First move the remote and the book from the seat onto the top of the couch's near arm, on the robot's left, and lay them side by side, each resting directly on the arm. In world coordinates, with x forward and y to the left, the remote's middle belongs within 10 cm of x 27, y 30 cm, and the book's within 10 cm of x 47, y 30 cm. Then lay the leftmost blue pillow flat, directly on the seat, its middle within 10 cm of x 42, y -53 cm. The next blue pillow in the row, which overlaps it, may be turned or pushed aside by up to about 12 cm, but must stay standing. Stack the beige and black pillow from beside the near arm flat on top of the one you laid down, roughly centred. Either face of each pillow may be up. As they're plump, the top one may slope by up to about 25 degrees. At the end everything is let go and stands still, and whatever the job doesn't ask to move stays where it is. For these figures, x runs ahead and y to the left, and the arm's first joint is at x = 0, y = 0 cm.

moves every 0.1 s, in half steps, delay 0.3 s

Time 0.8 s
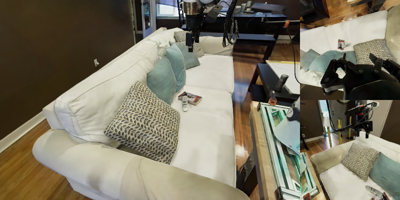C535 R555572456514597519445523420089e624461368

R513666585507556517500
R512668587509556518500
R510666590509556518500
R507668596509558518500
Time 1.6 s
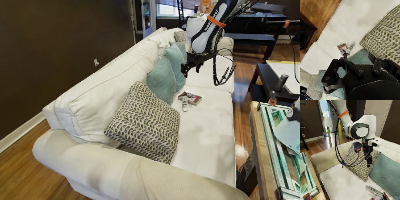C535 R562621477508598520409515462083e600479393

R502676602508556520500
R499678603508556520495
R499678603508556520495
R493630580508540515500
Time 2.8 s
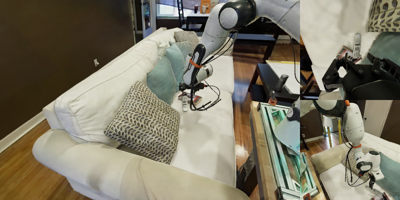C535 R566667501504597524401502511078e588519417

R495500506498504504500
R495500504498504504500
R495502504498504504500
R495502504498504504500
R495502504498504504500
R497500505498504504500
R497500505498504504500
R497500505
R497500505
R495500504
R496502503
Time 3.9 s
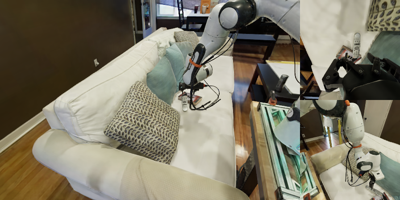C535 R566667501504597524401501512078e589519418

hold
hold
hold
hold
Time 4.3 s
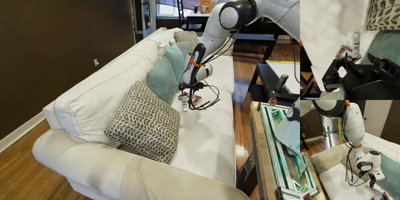C535 R565667502503597524401500513078e589519418

hold
hold
hold
hold
hold
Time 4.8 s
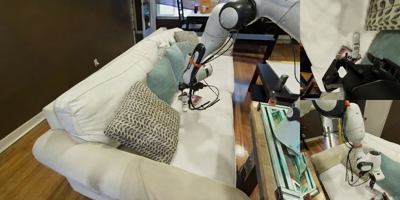C535 R565668502503597524401500513078e589520418

R498540508
R494580517
R490616524
R486640531
R488630532
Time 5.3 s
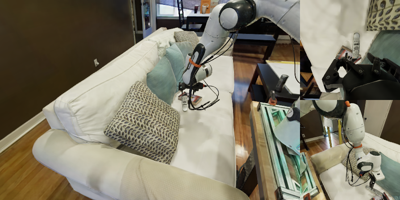C535 R565670502503597523401500513078e589524419

R489610535
R489588535
R489570535
R490546529
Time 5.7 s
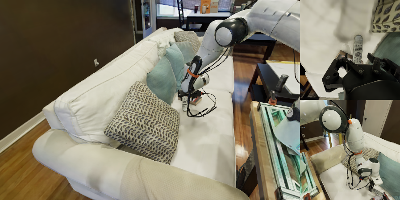C535 R565688504504597522401501513078e589539421

R491526522
R491512513502502501460
R491504509502502501460
R493500505502502501460
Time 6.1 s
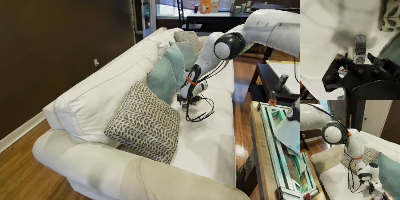C535 R565697507504597523401501513078e591550422

R495500504502500501460
R496500503502500501460
R499500502501500498460
R499500502501500498460
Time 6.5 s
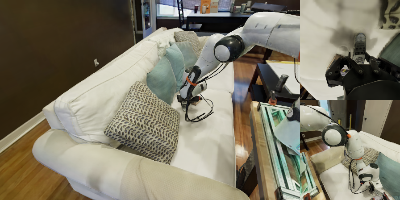C535 R564697508503597523401500513048e591552422

R499500502501500498460
hold
hold
hold
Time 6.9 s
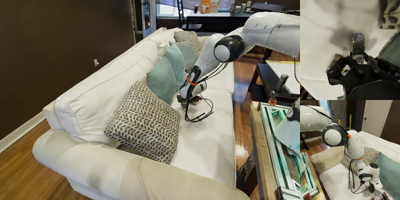C535 R564697508503597523401500513047e591549421

hold
R500446491
R500390482
R499340459
R500304435
R498298389496486498490
R498306351495474497490
R497332312493458496490
R495354286491446495490
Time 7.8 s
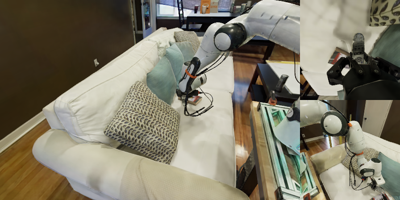C535 R560678507503597525401500513047e588533419

R492372274491442495490
R490382270491438495490
R486386273491438495490
R484390276492438498490
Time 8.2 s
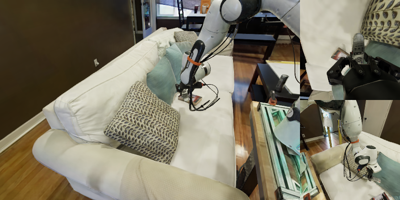C535 R556659485500598522400502493047e586508410

R481394279494438499490
R482400282494438499490
R479410282494438499490
R478416284496440500490
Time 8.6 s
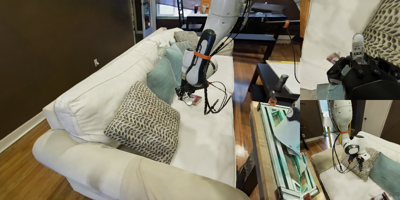C535 R550647456498599517406504466047e587491397

R475426285496444500490
R476434288496446500490
R475444290496446500490
R477452295494448499490
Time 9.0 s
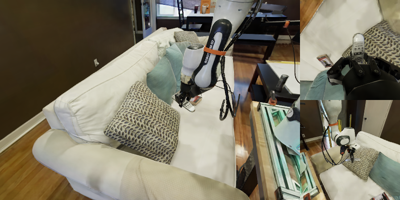C535 R542639426496599512419504442047e589480382

R477458295494450499490
R478462298495452497490
R485470297495452497490
R494478297495452497490
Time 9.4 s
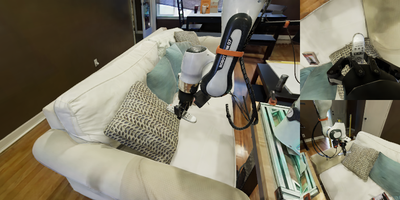C535 R534634396494599508436502423047e590474369

R511488303495464497490
R526498313496476498490
R544510322498486499490
R556520329500492500490
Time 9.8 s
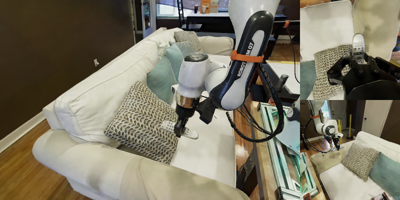C535 R529633365494600504455500411047e590473358

R565530333
R567538339
R560550365
R552562390
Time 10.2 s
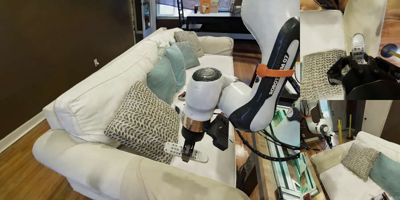C535 R534635338496600503459501409047e590474346

R535568432
R516570463
R506570485
R499570493
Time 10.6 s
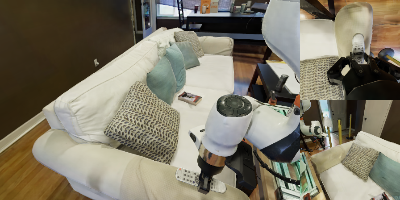C535 R542643318496600503461501408047e587479333

R498550495
R501530494
R502510492
R502496492
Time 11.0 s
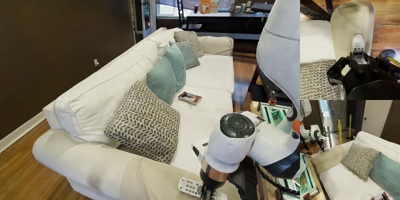C535 R543654317496600504460502408047e582486327

R505492491
R505490491
R506490492
R508490493
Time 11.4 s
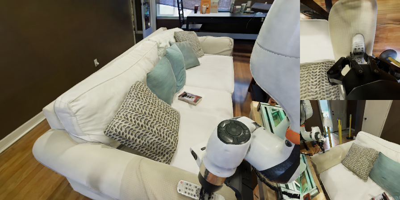C535 R542656317496600504460502408047e580489325

R508490493
R508492493
R508490493
R508490493
R508490493
R508492493
R508490493
R509492496
R511492497
R510492498
R510492498
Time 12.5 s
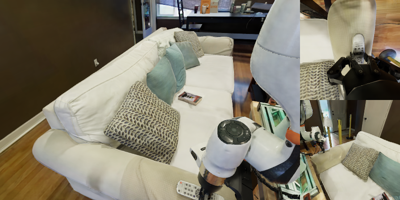C535 R542656316495600504460501408047e580489325

R510492498
R510492498
R510492498
R512492499
R512494499
R509494500
R504492500
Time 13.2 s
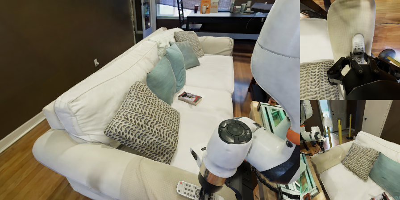C535 R542656316494600503460501408047e580489325

R502492501
R502492501
R502492501
R502492501500500500524
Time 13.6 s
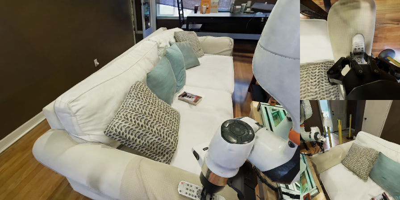C535 R543656316494600503460500408047e580489325

R502492501500500500524
R502492501500500500524
R502492501500500500518
R502494501500500500509
R504494502
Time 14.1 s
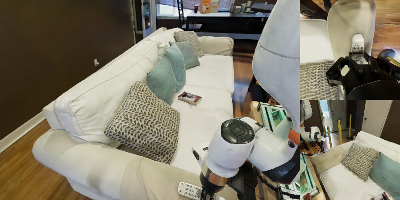C535 R543656316494600503460500408061e580489325

R504496502
R502498501
hold
hold
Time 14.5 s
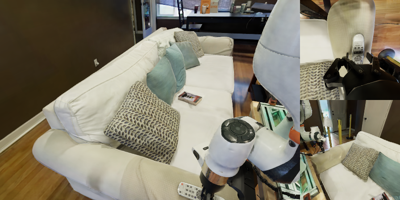C535 R543655316494600503460500408071e581488325

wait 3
R495452511
R487406520
R479372550500502500500
R477352576499504497500
R476374622498514495494
R475402658498524495494
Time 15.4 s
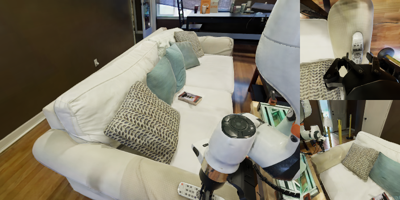C535 R540648317492600503458499409071e585483330

R474436682497532492491
R476462688497534492500
R474476682496534491493
R471482676495534493500
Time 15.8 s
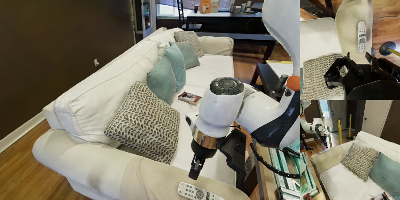C535 R535631337493600503447499415064e594472343

R467484674495534493492
R463484674495534493495
R470488678495534493492
R477492681495534493500
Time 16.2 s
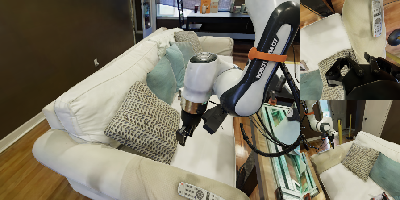C535 R532628365496600503431499428055e596469355

R490502686493536496491
R500512689489538499495
R514522687482542509489
R526528686477546515493
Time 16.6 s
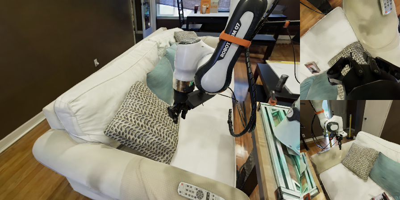C535 R529624391497600501417498444045e597470365

R538532681473548522487
R546534678471548526493
R552538670470546527488
R556538668470546527494
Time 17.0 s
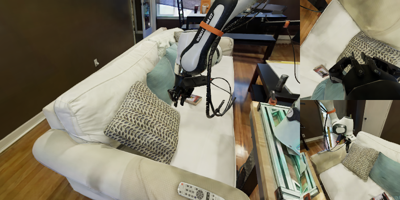C535 R535625419489599494406488468032e598472377

R557540666469546529489
R556542668471546530493
R558548667472546533488
R562554669472548533493
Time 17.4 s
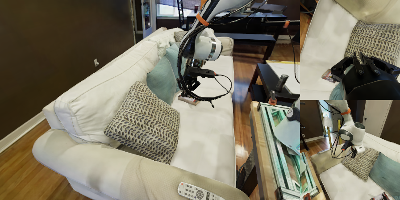C535 R547628443474596486404474497019e603476392

R567568663474550534489
R574580659476552535493
R578594646493552526495
R581602636512554515500
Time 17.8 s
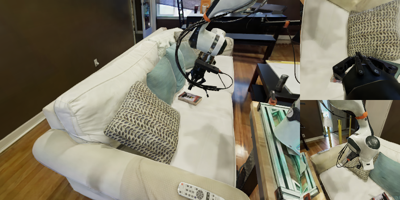C535 R559632466457589484412462527005e610483407

R579610617524554506500
R579614605530554498500
R582620594531554496500
R590626591532554494500
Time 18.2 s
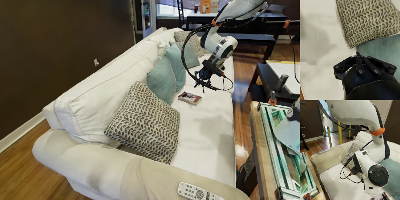C535 R574643485446584500428453551000e617494419

R597628588532552494500
R576604570524536497500
R582606573525536495500
R588612579526542493500
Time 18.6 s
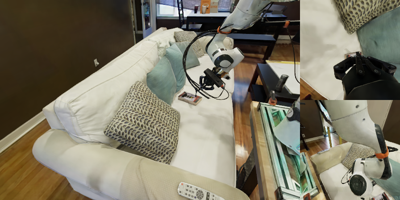C535 R585657495452583528443446562000e621505427

R596620585531548491500
R570600565524532492500
R542576542515516492500
R514548525507504495500
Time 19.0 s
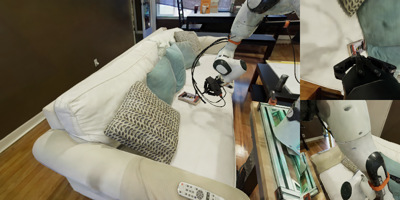C535 R598669504462579549458439567000e622516431

R505526521
R505518516
R510518512
R512522506
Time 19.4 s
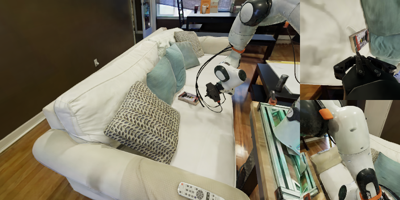C535 R602676508468577555462436567000e619523433

R511522505
R511522505
R509522505
R510522503
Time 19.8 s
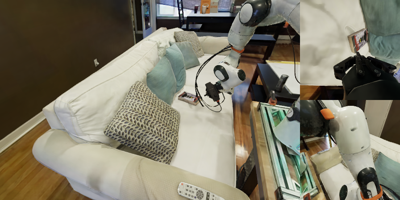C535 R602676509468576556462436566000e619524433

R510522503
R510522503
R510522503
R510522503
R509522505
R506518505
R503512504
R503504504
R501502503
hold
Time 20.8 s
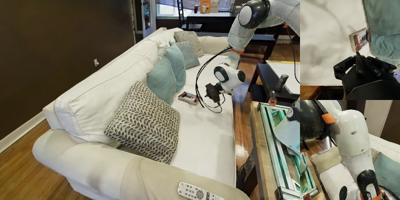C535 R603679509469577556461436566000e619526433

hold
R496532507500492500500
R493566510500484500500
R489596512500476500500
R486616515499474502500
R491592513498482504500
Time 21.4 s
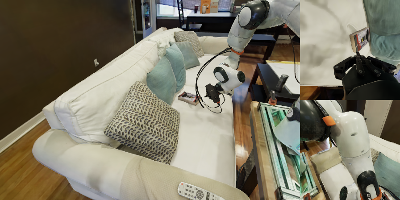C535 R602680510468577556458436565000e619529434

R495560513498492504500
R488530523
R479510532
R469502538
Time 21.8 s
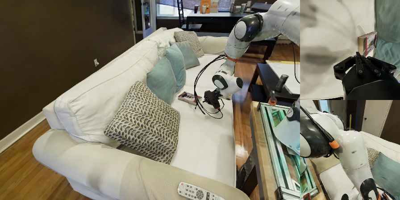C535 R601694510463577552450437559000e619540434

R464504535
R463508533
R464512531495500502500
R467512533495500502500
